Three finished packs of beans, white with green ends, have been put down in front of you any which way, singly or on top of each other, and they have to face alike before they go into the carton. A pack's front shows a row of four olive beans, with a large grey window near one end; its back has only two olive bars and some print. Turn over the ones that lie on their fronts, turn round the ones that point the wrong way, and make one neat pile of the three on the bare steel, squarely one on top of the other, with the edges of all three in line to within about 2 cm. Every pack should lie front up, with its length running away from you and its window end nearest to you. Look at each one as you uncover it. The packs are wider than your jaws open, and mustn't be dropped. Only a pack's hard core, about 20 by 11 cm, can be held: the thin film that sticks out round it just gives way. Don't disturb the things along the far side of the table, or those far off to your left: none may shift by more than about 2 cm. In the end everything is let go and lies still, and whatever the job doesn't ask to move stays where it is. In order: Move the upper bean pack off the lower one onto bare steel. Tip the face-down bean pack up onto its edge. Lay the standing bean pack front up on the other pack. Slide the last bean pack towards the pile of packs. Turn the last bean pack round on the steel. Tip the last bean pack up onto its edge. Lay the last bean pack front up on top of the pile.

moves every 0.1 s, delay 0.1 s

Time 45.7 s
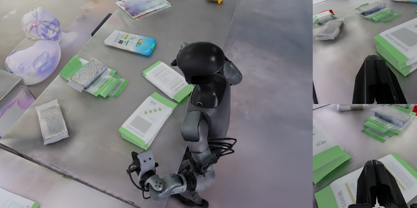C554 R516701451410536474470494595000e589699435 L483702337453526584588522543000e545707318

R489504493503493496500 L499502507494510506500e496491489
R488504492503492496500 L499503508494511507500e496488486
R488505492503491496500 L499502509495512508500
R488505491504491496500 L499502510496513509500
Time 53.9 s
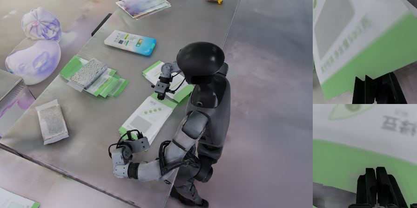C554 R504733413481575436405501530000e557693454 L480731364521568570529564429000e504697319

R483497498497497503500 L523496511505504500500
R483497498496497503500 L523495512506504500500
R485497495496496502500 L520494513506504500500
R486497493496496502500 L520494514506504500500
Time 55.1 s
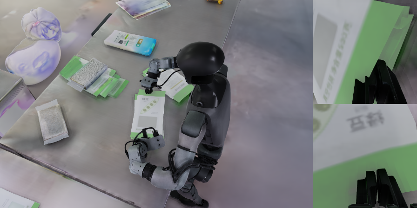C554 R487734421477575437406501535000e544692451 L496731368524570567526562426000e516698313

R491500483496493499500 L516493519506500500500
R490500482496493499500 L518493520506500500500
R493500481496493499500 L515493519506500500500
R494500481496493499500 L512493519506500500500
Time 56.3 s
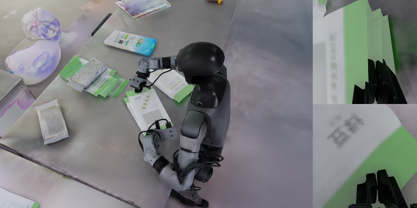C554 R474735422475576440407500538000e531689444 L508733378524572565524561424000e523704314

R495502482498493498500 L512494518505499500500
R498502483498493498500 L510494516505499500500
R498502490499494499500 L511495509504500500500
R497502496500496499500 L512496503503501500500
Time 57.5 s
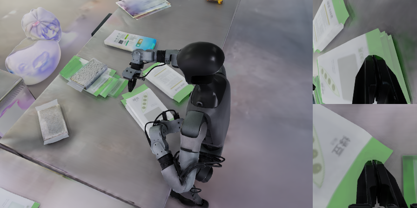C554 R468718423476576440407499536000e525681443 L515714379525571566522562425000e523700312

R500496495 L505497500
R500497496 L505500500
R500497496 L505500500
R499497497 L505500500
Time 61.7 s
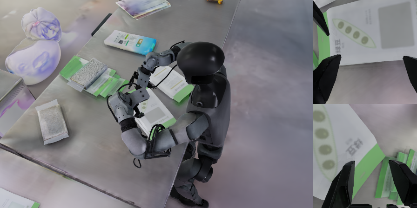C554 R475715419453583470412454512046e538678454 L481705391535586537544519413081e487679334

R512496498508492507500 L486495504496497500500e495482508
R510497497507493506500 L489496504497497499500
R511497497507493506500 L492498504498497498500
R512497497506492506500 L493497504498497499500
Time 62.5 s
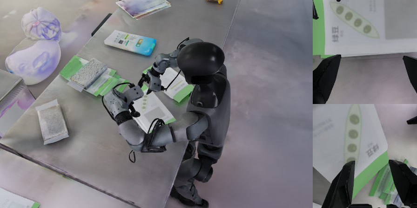C554 R486714416451582470417446487046e545675458 L477706392537589528549507413081e485674339

R513498496505491505500 L497499502499498499500
R513498496505491505500 L497496504500498500500
R509498497503494504500 L496494504
R509498498503494504500 L496494504501498501500
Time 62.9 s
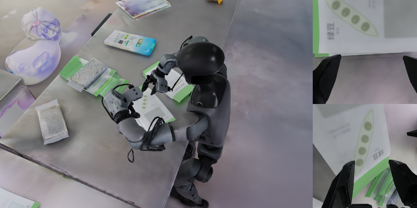C554 R491714414451582469421443475046e549674459 L477709391539589525550503414081e485673340

R509498498503494504500 L497495504500498501500e499488503
R510498498504493505500e512502502 L497495504e499486503
R509497497503494505500e511503501 L497495503500498501500
R507497498503494504500 L497497503
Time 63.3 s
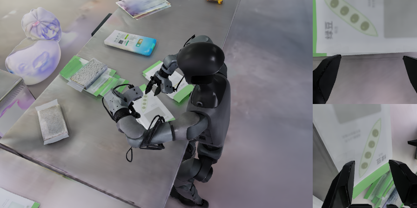C554 R495714412452581466425442468046e552673459 L477710391539589523551500414081e485671341

R506496500503495504500 L496495504
R505498500503496503500 L496493505502499501500
R505499500502497503500 L497493505
R504499500502497503500 L497493505501499501500e500490503
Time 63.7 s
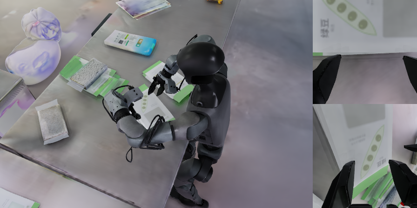C554 R498713412452581465429441462046e554673460 L477711391539589522552498414081e485670341

R504499501502497503500 L497493504e500489503
R504499500502497503500 L496493505
R504499501502498503500 L497495504502498501500
R504499501502498502500 L496493505502498502500
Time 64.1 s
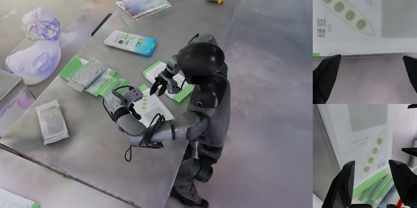C554 R500713411452580464431441459046e555672460 L478712391540589521552496415081e485669341

R503499501502498502500 L496492505
R503500500502498502500 L496492505
R504500500502498502500 L496492506502499502500
R504500501502498503500 L496493506e500490504
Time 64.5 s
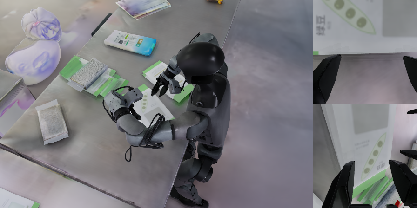C554 R501713410453580464433440455046e557671460 L478712391540589520553495415081e485669342

R504501501502498502500 L496493505e500489504
R504500501502497502500 L498496503501499500500
R504500500502497502500 L498498502
R503500501502498502500e506504500 L497495503
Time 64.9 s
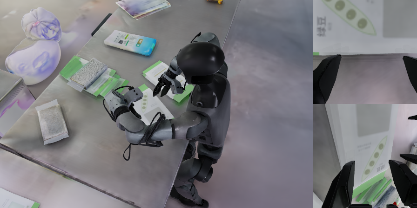C554 R503713410453580463436440452046e558670460 L478712391540589520553495416081e485667342

L498495504
R499500503 L498494504
R498499503 L498494504
R499501502 L498495503
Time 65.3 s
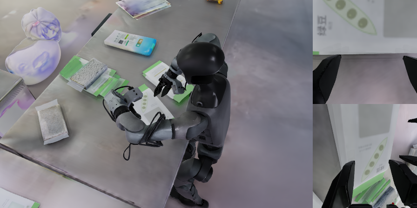C554 R504713410453580463437440451046e559671460 L477712391540589520554495416081e485667342

R499501502 L498497502
L499498502
L499499501
hold
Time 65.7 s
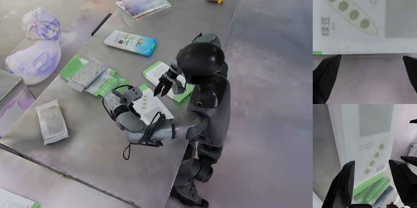C554 R504713410452580464437440451046e559672460 L477711392539589521554497416081e485667342

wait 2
R500506500 L500505500
R499512499 L500511500
R499517499 L500517499
R498514500 L500517498
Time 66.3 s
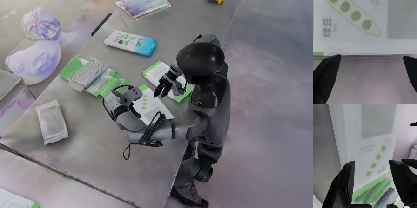C554 R504716410452580463437440450046e558673460 L477713393540589523554498416081e484668343

R498514501 L500517497
R498515500 L500517497
R498517500 L499519497
R499514500 L499517497
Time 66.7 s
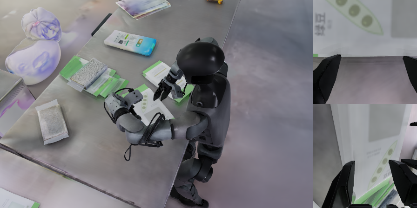C554 R503721409452580463437440451046e558677459 L477718393540589523554498416081e484670343

R500513501e502512498 L499516497
R500514500e503512497 L500516497
R495506498499500502500 L506511500499502499500
R491497496499499504500 L510506503500503498500
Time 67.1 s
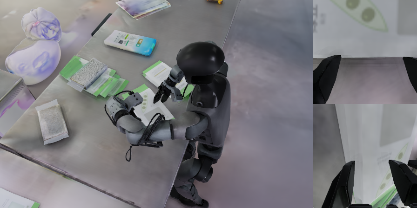C554 R502725410452580464437440452046e558681459 L477722393539589523554498416081e484672344

R494496495499499503500 L510503503500503498500
R493495495499499504500 L511502503500502497500
R493495495499500504500 L512501504501502497500
R491494494498499504500 L513501505501503496500
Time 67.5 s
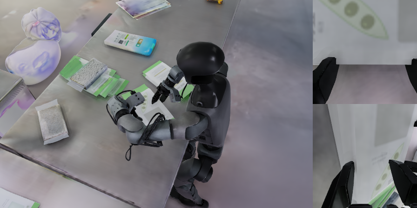C554 R501725408450578463439438451046e557682458 L479723394540589523553498415081e484673345

R490493494498499505500 L516500506502504496500
R491492494498499505500 L516499506502504496500
R489491494497500506500 L519499508503505495500
R488490493497500506500 L521499510503507494500
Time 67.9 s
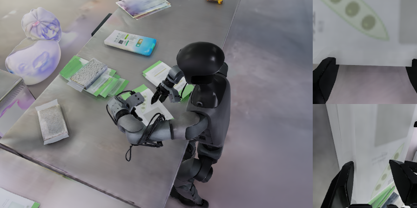C554 R500725408451579463439439450047e556683458 L478723394539589523555497416081e484672344

R487489492496499507500 L523498511504507494500
R486489491496499508500e496509497 L525498512504508494500
R486487490495499509500e496510496 L527497513505508493500
R486487490495499509500 L527497514505509493500
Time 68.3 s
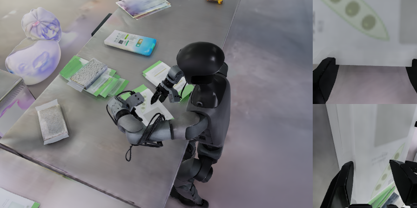C554 R500725409451580466438440450048e556683458 L479723394540589523555497417082e484672344

R500500500500500500500 L500500500500500500500
R500500500500500500500 L500500500500500500500
R503499500 L505500504
R502499499 L504501502
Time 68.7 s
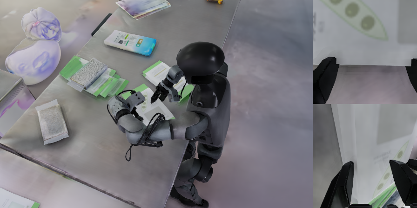C554 R500726410452581467436442449047e556683458 L479722395540588524555498417082e484672345

R502498498 L505500502
R501498498 L505501502
R501498497 L504501502
R501498497 L504501501
R501498498 L504500501
R500498498 L503500500
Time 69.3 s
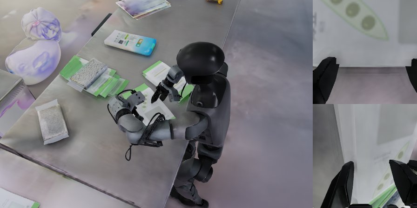C554 R501726411452582468436442449047e556683458 L480722395540588524555498416082e484672345

R499498498 L503500500
R499498498 L502500500
R498499498 L502500500
R501498497497499501500 L503503500499501501500
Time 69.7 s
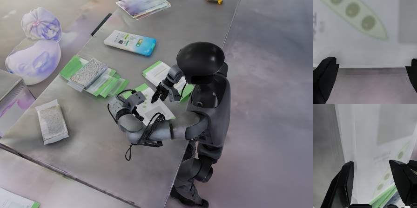C554 R501726411453582468436443449047e557682458 L480722395540588524555498416082e484672345

R503498496495498501500 L504506501497502502500
R501496494495498502500 L507504502498503500500
R497494493496498504500 L509502504500504499500
R494492493496499505500 L511499506502505497500
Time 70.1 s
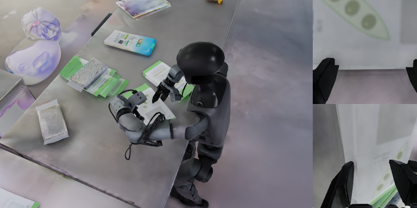C554 R502726410453581465436441450047e558682458 L480723395540589522554497416082e484672346

R492490492496499506500 L514498508503505496500
R492490491496498507500 L515498509503505496500
R491489491496498507500 L517497510504506495500
R489487490495498508500 L520497511504507494500
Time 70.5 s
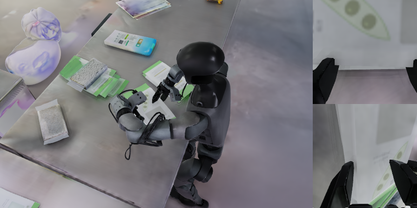C554 R502726410452581465436441450048e558682458 L480723395540589522554497416082e484672346

R489486490495498509500 L521497512505507494500
R488485489495498509500 L522496513505508494500
R486484489495498510500 L524496514506508493500
R486484488494498510500e498509497 L525495514506509493500
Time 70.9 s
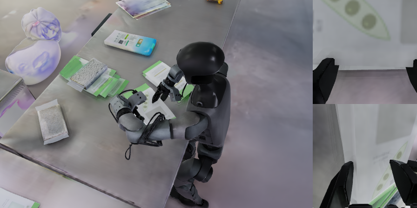C554 R502726410452581465437441450049e558682458 L481723396540589522554496416082e484672346

R485475488494498511500e498506498 L525486515506509493500
R484467488495498512500 L524478515506509493500
R485468488495497512500 L524479515506509494500
R484472488494498513500 L522483515507509494500
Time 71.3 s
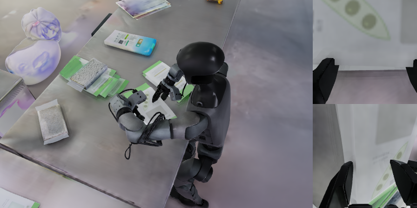C554 R502723410453581465436442450049e558682458 L481721396541589522554495416082e484672346

R484477488494498512500 L523488515507509494500
R484478487494498513500 L522489515507509495500
R484479487494498513500 L522489515507509495500
R484479487494498513500 L522489515507509495500
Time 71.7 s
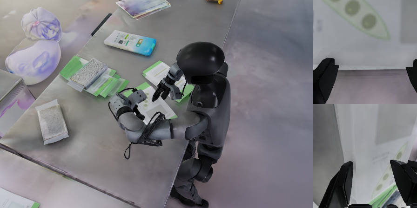C554 R502723410454581465436442450050e558682458 L481720396542588522554495416082e484671345

R483479488494498513508 L521490515507509495500
R483479488494497513500 L521490515507509495500
R481478484494496512500 L519488510508506494500
R479477480494495512500 L518487505508504494500
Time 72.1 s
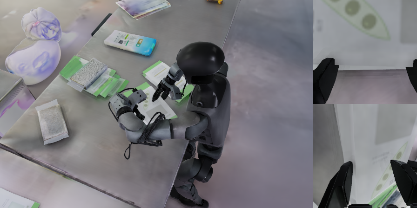C554 R502722410453581465437441449050e557682458 L481720395542588522555495417082e484671344

R479477476493494511500 L517486501509503493500
R481479475493494510500 L518487501509503493500
R481479475493493510500 L517487501509503493500
R482480478494494510500 L518487505509504494500
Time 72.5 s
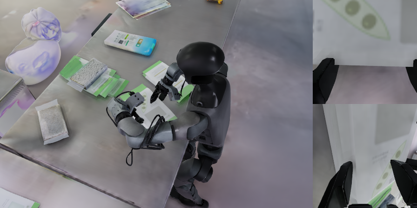C554 R499721406455580462440440446050e553684457 L480719389542587526561495421082e485670339

R482482477493494510500 L517488505509504494500
R482483475493493509500 L516489503510503494500
R482483474493492509500 L515489502510503494500
R482483474493491509500 L515489503511503494500
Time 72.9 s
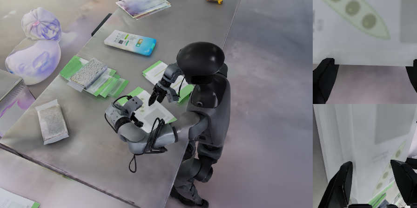C554 R497720402457580459444440443050e549685456 L479718384541586531566495425082e487670333

R483483473492491508500 L514489503510503494500
R484483471492491508500e482509490 L514489502510502494500
R486483475492494508500e486508492 L515489507510504495500
R486483475493493509500 L514489507511504496500
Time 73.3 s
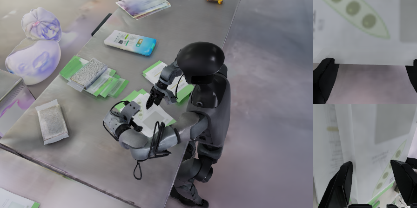C554 R496720398461580455447440440050e544686454 L478719378542584535571494430082e489669328

R484482474493492509500 L511489507511503497500
R483483471492491508500 L510489503511502496500
R485483470492491507500 L510489503511502496500
R486483469491491507500 L510489503511502496500
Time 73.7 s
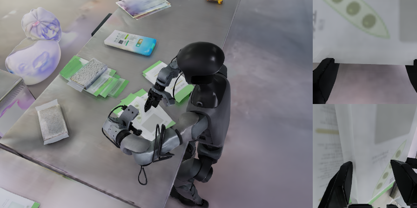C554 R493720394463580453452441435050e540687452 L477719374539582541576496435082e492669324

R487483468491491507500 L509489503511502496500
R489483472491493507500 L510489508510503497500
R489483472490493506500 L509489508511503497500
R488482469490492506500 L508489506511502498500
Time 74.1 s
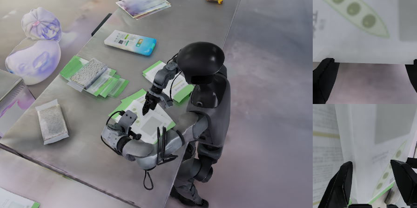C554 R491721391466581451456441432050e535687449 L476718369538580545580496440082e494669321

R488482466489491506500 L507489503511501498500
R488482465489491506500 L506489503511501498500
R489482465489491505500 L506490503511501498500
R489481464489490505500 L504490502511500498500
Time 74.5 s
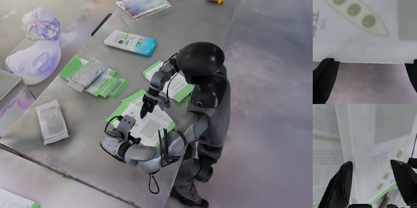C554 R489721387470581449461441429050e532687447 L476718364535579551584497446082e497668318

R492481467489492505500 L506490507510502499500
R492481467489494505500 L505491507510502499500
R492481465488495505500 L505492505510502499500
R490480463488495505500 L503493502510500499500
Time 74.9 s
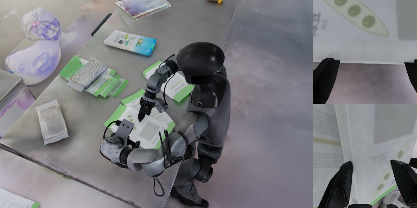C554 R487721383473581448463441428050e528686443 L475718359534577555587497450082e499668316

R490480462488496505500 L502492502510500499500
R490479461488496505500 L501492501510499499500
R490479461488496506500 L501493501510499499500
R492479465489495506500 L501493506510500500500
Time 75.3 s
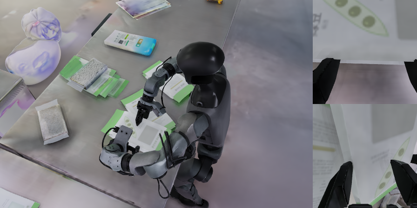C554 R484722378474581448462441428050e525687440 L474718354531575559590497456082e500668315

R493481465489495506500 L500495506509502501500
R494483462488495506500 L500497504508502501500
R494484459488495506500 L499500502508502501500
R493484460489495506500 L498500502508502501500
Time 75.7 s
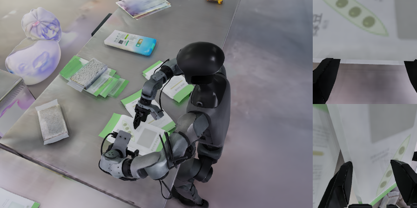C554 R482723375474581447462441428050e522687436 L474720349529574561591498459082e501669314

R493484460489495506500 L497500502508502501500
R495483461488495506500 L498500504508502501500
R496486463488495506500 L499503506507503501500
R497488464488495506500 L499506507506503501500
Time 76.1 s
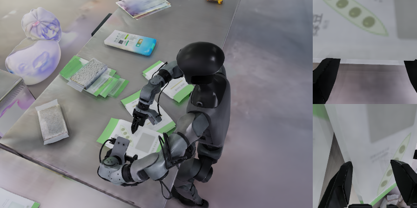C554 R480725371473581448462441428050e521687432 L472722345527573563592499462082e500672315

R498489463488494506500 L499509507506504501500
R499490462488494505500 L499510506506504501500e496520505
R500486464488494505500 L500506508506504501500
R501486465487494506500 L500506510505504501500
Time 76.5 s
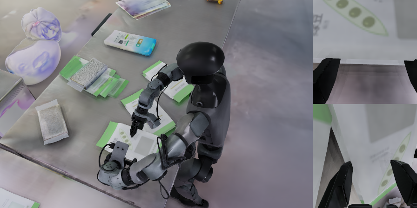C554 R479729369474581448462442428050e520688430 L471726343527572564593499463082e499676316

R501488467487494506500 L501508513505504501500
R503489467487494505500 L503510513505504501500
R504488468488493505500 L504508512505504500500
R504487468488494505500 L505507512504504500500
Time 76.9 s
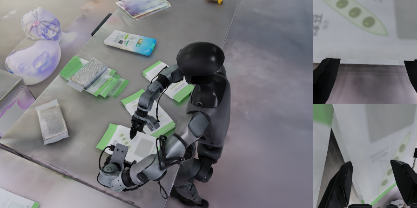C554 R479733369473581448462441429050e520690429 L471730343527572564593499462082e499679317

R504487473490494504500e500506492 L504505508503503499500
R504488479492495503500 L504503504502503500500
R504489483493496503500 L504503501502502499500
R504492488496497502500 L503502498501502499500
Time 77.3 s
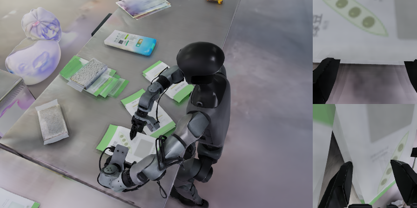C554 R479734368472580447463440429050e521691429 L471731343526572564593499462082e498681318

R503494493497498502500 L502502495499501499500
R502496497499499501500 L501501493498500500500
R500497499500499501500 L500502491
R500478501 L500482489497498500500
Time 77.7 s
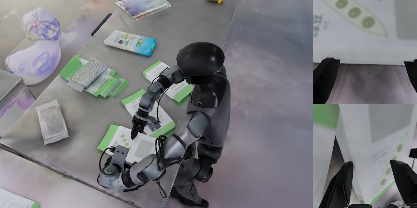C554 R480733368472580446464440429049e521690430 L471731343528571564592500461082e499680317

R500459502501500500500 L500462488496498499500
R501464500 L502470490496498498500
R501484501 L505493492496499496500
R500499504501502498514 L504504491496499497500
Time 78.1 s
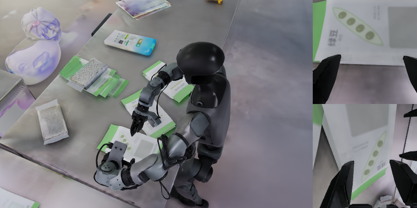C554 R480723368472579445466439429048e520688431 L471721343528571565592500460082e500674315

R499500504 L501504490496498499500
R499500504501501499493 L500503489496497499500
R499501504501501499487 L500503489496497499500
R500501503501501499493 L500503491496498499500
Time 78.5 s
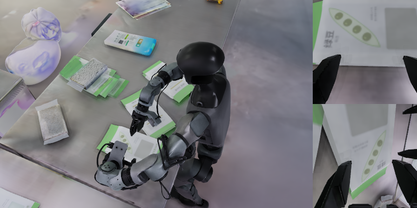C554 R480723368472579445465439429049e520688431 L471721342528572564592499461082e500674315

R499501502 L500502494
L501501496
L500500498
hold
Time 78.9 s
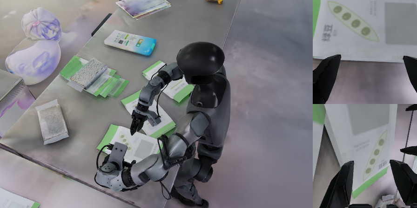C554 R480723368472580446464440429048e520688431 L471722340527573562593498462082e500674315

hold
hold
R502500503500501500460 L498499506501502502465
R504500506500501500460 L495497511501505504465
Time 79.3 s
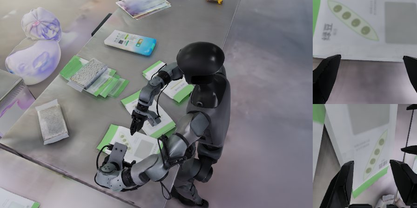C554 R479723369472580447464440429033e520688431 L471722340528573562592498462068e500674315

R507499508500501500467 L493495515501506505478
R507499508500501500486 L492494517501507506500
R507499508 L492494516501506506500
R506500507500501500500 L493495515501506506500
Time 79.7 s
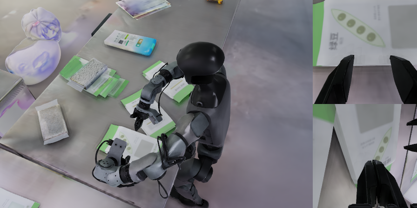C554 R481723372472580447462440430000e522688434 L469720345528575560589503455047e499674316

R506500508501502500500 L493495515502506506500
R506500508 L493495517502507506500
R506499510501502500500 L493494518502507507500
R506500510 L492493517501507507500
